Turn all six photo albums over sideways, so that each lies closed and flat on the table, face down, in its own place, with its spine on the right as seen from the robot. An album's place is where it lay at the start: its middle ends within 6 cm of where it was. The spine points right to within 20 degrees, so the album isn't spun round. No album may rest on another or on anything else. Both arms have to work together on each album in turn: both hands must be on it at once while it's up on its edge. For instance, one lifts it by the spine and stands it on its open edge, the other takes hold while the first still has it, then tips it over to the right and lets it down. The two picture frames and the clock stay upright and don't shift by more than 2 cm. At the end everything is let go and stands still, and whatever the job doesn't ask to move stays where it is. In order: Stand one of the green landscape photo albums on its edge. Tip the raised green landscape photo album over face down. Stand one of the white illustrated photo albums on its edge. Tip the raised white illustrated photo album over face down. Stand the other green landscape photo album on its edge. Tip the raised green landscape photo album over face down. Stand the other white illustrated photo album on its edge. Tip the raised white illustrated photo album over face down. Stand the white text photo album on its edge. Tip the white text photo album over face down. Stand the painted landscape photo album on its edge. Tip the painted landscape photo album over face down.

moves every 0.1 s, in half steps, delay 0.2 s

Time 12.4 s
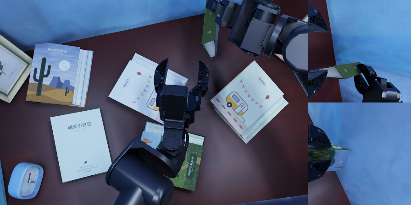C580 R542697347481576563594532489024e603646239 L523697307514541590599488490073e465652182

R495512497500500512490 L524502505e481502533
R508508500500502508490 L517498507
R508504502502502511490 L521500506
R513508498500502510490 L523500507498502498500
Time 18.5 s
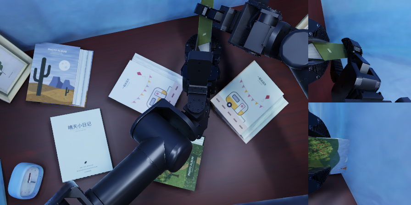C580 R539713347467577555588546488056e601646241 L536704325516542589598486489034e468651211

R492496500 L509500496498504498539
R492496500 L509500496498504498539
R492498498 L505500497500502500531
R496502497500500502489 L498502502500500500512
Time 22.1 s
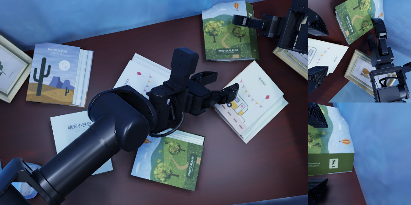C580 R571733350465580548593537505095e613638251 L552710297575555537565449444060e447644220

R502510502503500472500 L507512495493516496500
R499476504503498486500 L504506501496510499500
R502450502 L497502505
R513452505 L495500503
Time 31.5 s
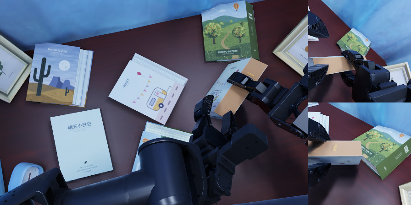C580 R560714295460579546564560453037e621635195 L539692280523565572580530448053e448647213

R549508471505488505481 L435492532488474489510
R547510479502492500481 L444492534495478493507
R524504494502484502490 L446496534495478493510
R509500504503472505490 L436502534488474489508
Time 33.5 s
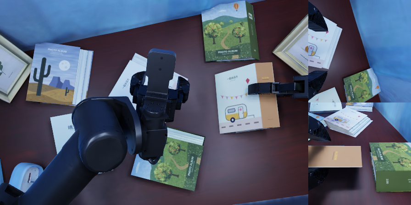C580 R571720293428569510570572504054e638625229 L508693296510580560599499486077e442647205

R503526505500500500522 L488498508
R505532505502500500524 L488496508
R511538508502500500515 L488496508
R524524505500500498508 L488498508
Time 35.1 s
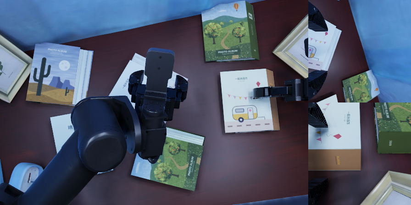C580 R585736294471595512596528505095e633630228 L507693296508579560599500487077e442647205

R497442504
R507454507
R511454506
R504440499
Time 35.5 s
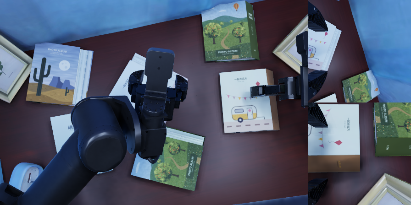C580 R584729295478597513598521505095e633630227 L507693296508579561599500487077e442647205

R505436507
R485462485513486498500
R463486458521474498500
R469496459512482500500
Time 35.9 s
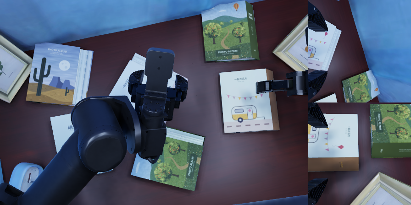C580 R584720295479597514598521507095e636628225 L507693296508579561599500487077e442647205

R469496459512484500500
R462496458521476498500
R465496458512482500500
R466498457510482500495
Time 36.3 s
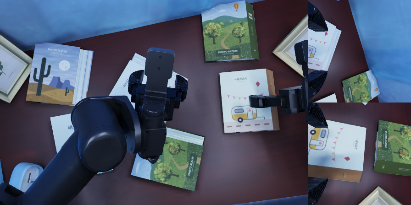C580 R576718287476594525595517526095e638625216 L507693296508579561599500487077e442647205

R461496460521476496495
R465496458512482500500
R465496452510482500494
R463496458521476496500
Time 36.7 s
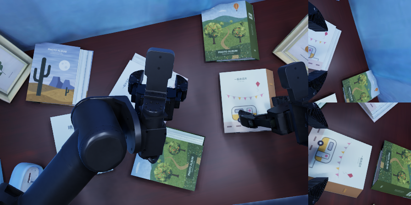C580 R568718278472591530591514540091e640622210 L507693296508579561599500487077e442647205

R462498456510482502500
R465498452508482502495
R461494460521476498500
R464498456510482500500
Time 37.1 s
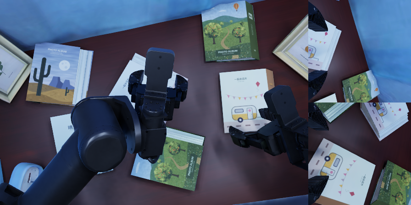C580 R563717273470588537585507553086e641619207 L507693296508579561599500487077e442647205

R465500452510482500495
R460494457521476498500
R466498455510482500500
R466498457510482500495
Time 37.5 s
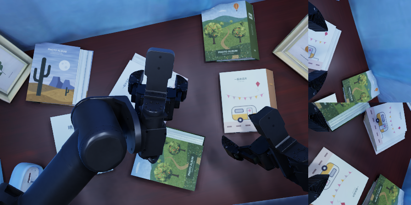C580 R555716265465583543575498566081e642618206 L507693296508579561599500487077e442647205

R457494459521476498500
R467498461510482500500
R469500461510482500500
R459494461523476498500e490508488
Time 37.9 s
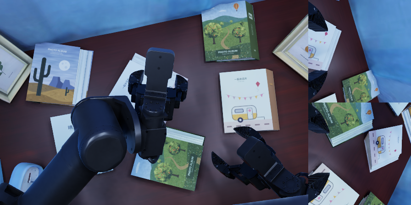C580 R548716255459579545566492575076e641618205 L507693296508579561599500487077e442647205

R469498461512484500500e493506486
R467500459510484500493
R459496459521476498493
R467498461510484500495
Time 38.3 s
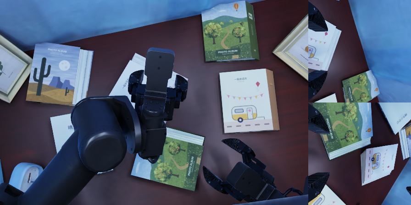C580 R541715250453574549555481582075e640619203 L507693296508579561599500487077e442647205

R468498465512484500500
R459494461521476498500
R469500463512484500500
R471500470510486500500
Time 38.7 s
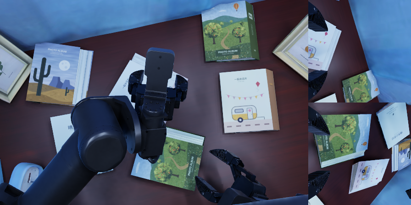C580 R533714241446568549541470586070e638621203 L507693296508579561599500487077e442647205

R469496473516482499500
R466496465514482501500
R482500480506490499500
R484500487506494499500
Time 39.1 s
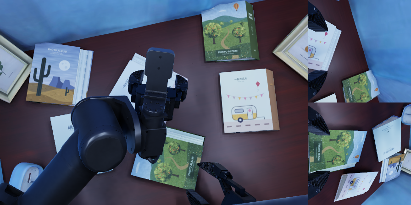C580 R527714234440564549531462587070e636624202 L507693296508579561599500487077e442647205

R482496488508492500500
R483498482506492499500
R488498489506492499500
R489498492506494501500
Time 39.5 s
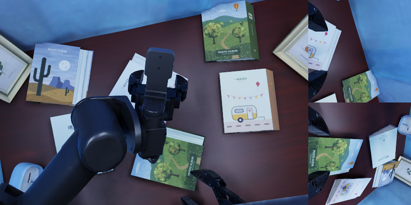C580 R525713231438562548527459587070e635625201 L507693296508579561599500487077e442647205

R489498492506494501500
R489498492506494499500
R489498494506494499500
R493500496
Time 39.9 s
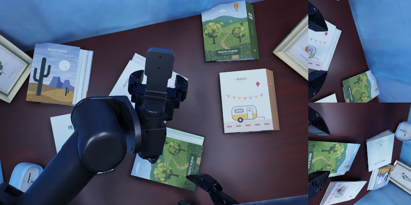C580 R522713229436561547523456587070e634626201 L507693296508579561599500487077e442647205

hold
hold
hold
hold
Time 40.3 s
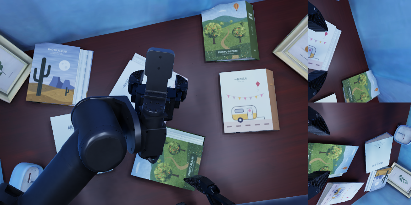C580 R521713228435560547521454586070e632628201 L507693296508579561599500487077e442647205

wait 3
R487524512
R477550524
R474558529
R474554538
R469552541
R477536534
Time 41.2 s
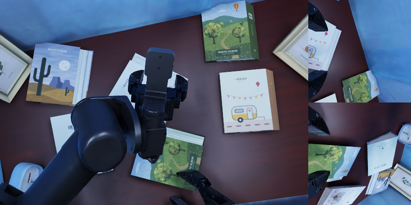C580 R516724233435560547520454587070e627633202 L507693296508579561599500487077e442647205

R480528527
R479528524
R487516514500500500460
R500502500500500500460 L500500498
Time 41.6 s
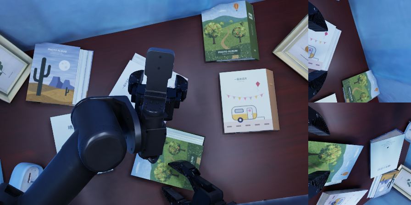C580 R511731238435560547520454586070e621638204 L507693296508579561599500487077e442647205

R505500493500500500460 L497498483496496497500
R506504491498500500460 L496496471493490495500
R509478496485500501460 L496496467493488495500
R510450502475500503461 L498496471495490495500
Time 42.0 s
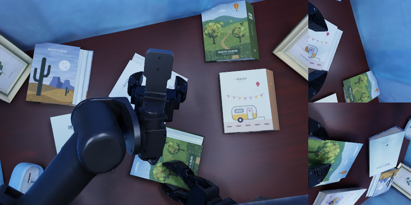C580 R510730240435558548521453586041e621638205 L506693294507580559600498490077e443647203

R509444506479500504461 L501498476495494495500
R509444518478502506465 L496498477495492495500
R509440528474502507468 L493496474495490495500
R508444534480502506469 L495498475495492495500
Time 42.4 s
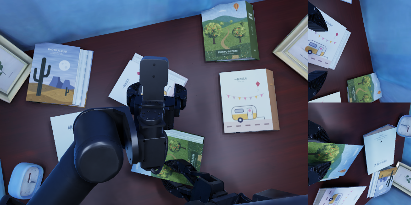C580 R512720241433564538522469592032e627635206 L506692289506582556600495497077e444648199

R500446543482510507471e511490498 L495498475495492495500e512506470
R495448548476518507473e500498488 L492498470493490495500e515506466
R494458542484514507473 L496498477495494495500
R488462530486518509474 L494498476495492495500
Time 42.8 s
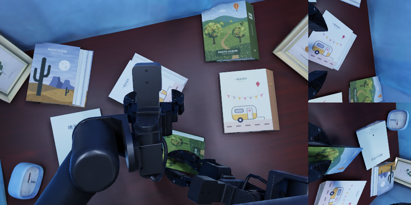C580 R513712247433567531527484595027e630632208 L504691284505584554600492503077e444648194

R482464517478524510475 L492496470493490495500
R475462513479530512475 L489498463491488492500
R476466509481532513475 L489498465493488493500
R479478494479532514490 L487500465493488495500
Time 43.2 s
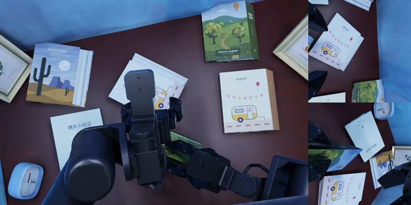C580 R510705252434568531542499591026e627633203 L503691279505586550599488510077e446649189

R479482492481532515490 L489500463491488494500e510498459
R482486486483532515490 L489500463491488492500e510498459
R483490480482532517490 L489502463493488493500
R489494475480532517490 L487502463493488495500
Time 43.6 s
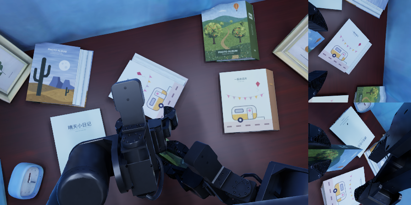C580 R505701251435566538562517576026e619634190 L500690271505589546597484520077e446648181

R493496474482532517490 L489502463491488494500
R497496475484530519490 L491502464491488492500
R502500470484530519490 L491504464493488493500
R509508475484526519490 L493506464493488495500
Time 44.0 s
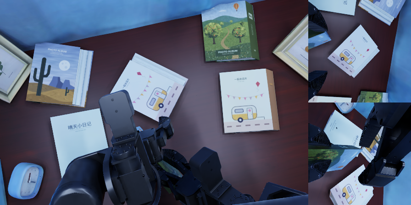C580 R503699246436562545574535558026e615630179 L498691264505591541594481530077e447647174

R507508483489514512490e504488489 L498504479495494497500e504494478
R512510492492512511490 L499502484496496497500
R505502497496506507490e513500509 L498500489e500496488
R505506493496506507490 L499502485498496498500
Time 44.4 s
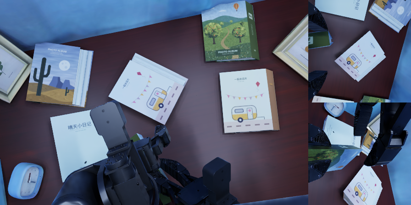C580 R504701243436560548577546545025e613626174 L497691259505592538591480535077e447645169

R507502497496506511490 L498502487496494497500
R511506498493506513490 L501504484496496497500
R516506503494506511490 L501502486498496498500
R517508505494506511490 L501502486496496497500
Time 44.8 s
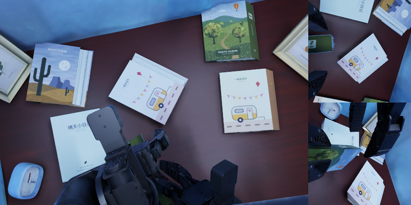C580 R505702242433556549574554539025e615625174 L497692257506593537590479539077e447644166

R516506503494506511490 L499502485496496497500
R514506503496504507490 L498502489
R508502502e509500508 L501500494
hold
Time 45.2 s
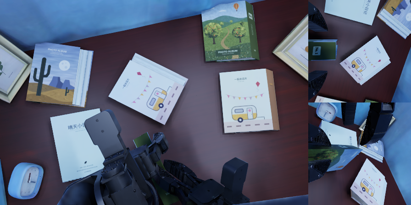C580 R508703242431554549572561534025e616625174 L496692254506593535588479541077e448643164

hold
hold
hold
hold
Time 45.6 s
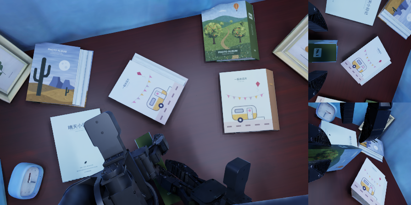C580 R508703243431553549572561534025e616625174 L496692254506593535588478541077e448643164

hold
R500502500 L502528511
R500504500 L504556521
R498504500 L501546515
L503544515
L506558524
L503544515
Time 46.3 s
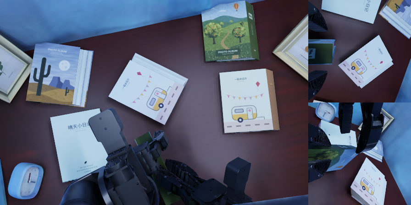C580 R508703243431553549571561534025e616625175 L497701257506593535588478541077e449644165

L501516506498498500460
L502502502500498498460
L500500502500500500462
L498502500500500500481
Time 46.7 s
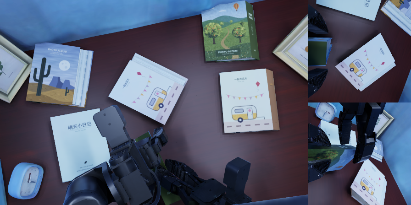C580 R508704243431553549571561534025e616625174 L498707259507593535588478542050e450645167

L502500500500500498488
L502500502500500498488
L502500502500500498489
hold
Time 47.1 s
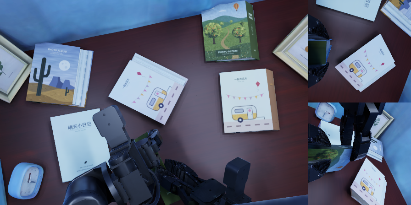C580 R508703243431553549571561534025e616625174 L497707259506593535588479542043e450645167

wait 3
R502502500500500500540
R502502500500500500540
R500500500500500500540
R499496504500500500532 L500500498500500502490
R499496504502500500519 L500500500500500502490
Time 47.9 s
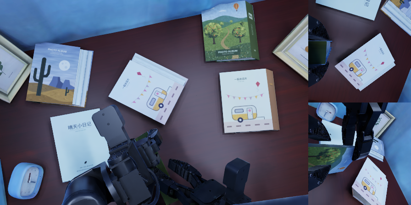C580 R508704242431553549572561534061e616625174 L498707259507593535588477542042e450645167

R501494506502502502510 L500500500500500500490
R501494506
R499494504
R499494504 L498500498500500502492
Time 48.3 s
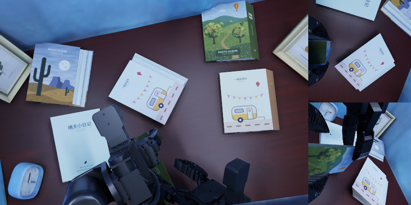C580 R508704242431553549571561534079e616625174 L498707260507593535588478542040e450645167

R499494504 L498500498500500502492
R499494504 L500500500500502500492
R484514499491492492500
R469532494483482482500
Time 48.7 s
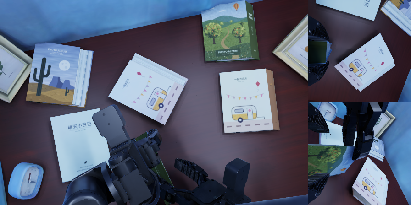C580 R508704242431554549571561534079e616626175 L497707259506593535588478542039e450645167

R467534504482478480509 Le511502494
R470534508482480480509 Le511502494
R483516515492490488460
R491496516502498498460
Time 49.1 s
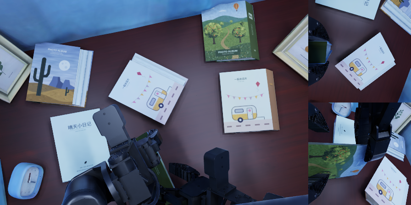C580 R503714238435570529576555535085e614631180 L498707260507593535588478541039e450646167

R497498504502500500460
R492494498499498504478 L509500496
R492494498499498504482 L511500496
R492494498499500504482 L509500496
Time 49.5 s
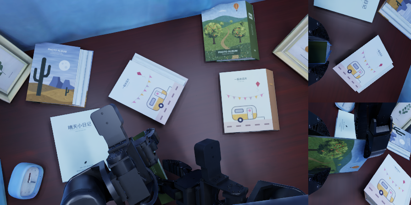C580 R503714241437572529577553536058e612634183 L496707260505593536588479542039e451646166

R490494498499500504482 L509500496
R490494498 L509500496
R490494498 L509500496
R492494498 L509500496500500498540
R492494498 L509500496500500498540
R494496499500500502485 L503500496500500500531
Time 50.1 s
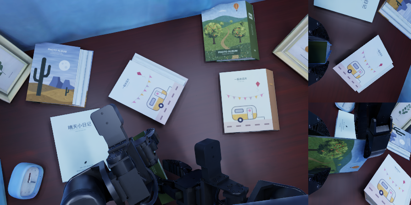C580 R503714241436571529576554536055e612634183 L497707260507593536588478542046e451646166

R496500497500500500489 L494500501500500502513
R499502496500498500491 L493500503
R499502496498498500493 L491500502
R500502498498500500494 L491500502
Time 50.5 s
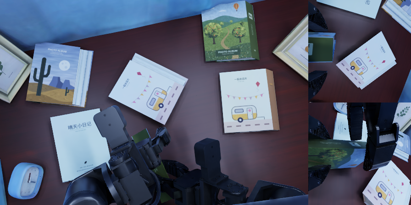C580 R502713241435570529575555536045e612635183 L499707259508593535588477541078e451645166

L491502502
L491502502
L491502502
L491502502
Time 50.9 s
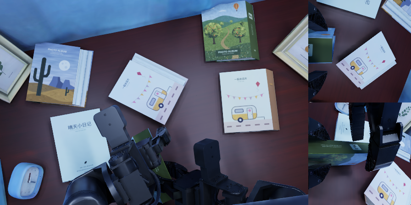C580 R502713240435571528575555536042e612635183 L499707259508593535588477541078e451645166

L489474492
L488444479
R522504511496500507489 L491430476
R547506522493500515489 L491432474
R564518529495500513478 L494460487
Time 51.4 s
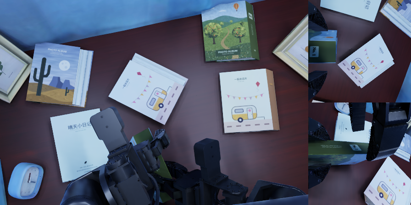C580 R502713241434570528575557535040e613634184 L497700257507593535588478542078e450645164

R558520526496500511482 L497488495
R542526504493500515483 L496500499
R531532490490500518483
R519528487494500509518 L496500499
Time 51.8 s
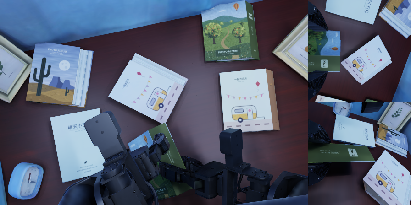C580 R511715245426562525567567532035e619632187 L497693254507593535588477541078e449643162

R511518494498500500518 L496500499
R505508503500500500532 L496500499
R507512507500500500524 L496500499
R507520514500500500532 L496500499e509502496
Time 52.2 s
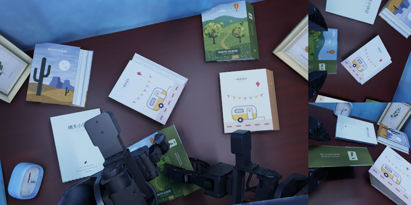C580 R515720243422559523563572529050e620632187 L497693254507593535588477541078e450643162

R503520515502500500523 L496500499e511502496
R507528516502500500522
R511536514500498500513
R525526517500498498507
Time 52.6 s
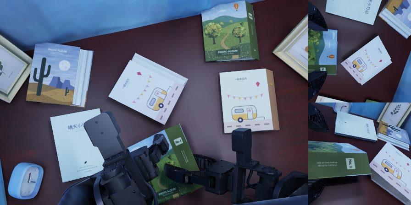C580 R516724245422559523563572529085e620633189 L497693254507593535588478541078e451644162

R533508521503500496500
R540502522506500491500 L500498492
R541502518507500487500 L499498484
R522508511511498478500 L494504501
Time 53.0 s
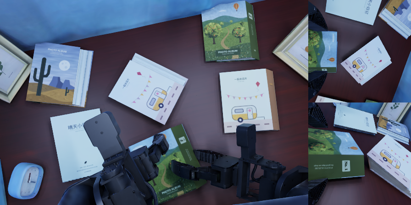C580 R523728249424561524565570530095e620634191 L497693254507593535588478541078e450643162

R508514502514498470500 L485508524
R491508494516498471500 L482512539500498500496
R489510492514498470500 L484512540500498500495
R491510494514500470500 L486512540508488500493
